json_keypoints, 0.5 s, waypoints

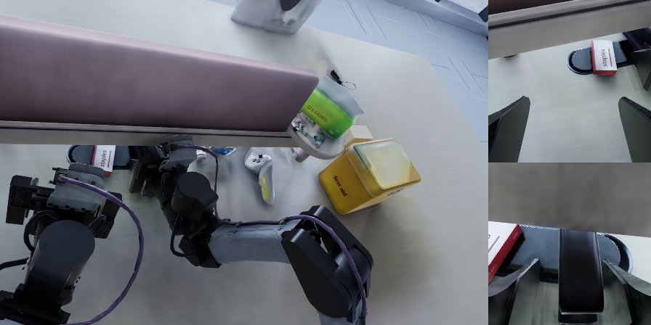R 539 -84 21, 98 10 -19, 11 -99 2, 59. L 438 92 111, 95 -26 -16, -26 -97 0, 87. Camera 150 195 700, 41 -56 -72, -29 -83 48
{"right": {"points": [422.1, -96.5, 44.2, 534.9, -45.0, 20.3, 543.5, -123.0, 21.5]}, "left": {"points": [323.6, 123.2, 130.1, 424.0, 40.7, 110.7, 451.9, 144.1, 111.0]}}

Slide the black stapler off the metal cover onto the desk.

{"right": {"points": [426.1, -101.0, 44.4, 538.3, -48.0, 21.2, 547.9, -125.5, 22.0]}, "left": {"points": [323.5, 123.2, 130.0, 424.0, 40.8, 110.5, 451.9, 144.1, 110.9]}}
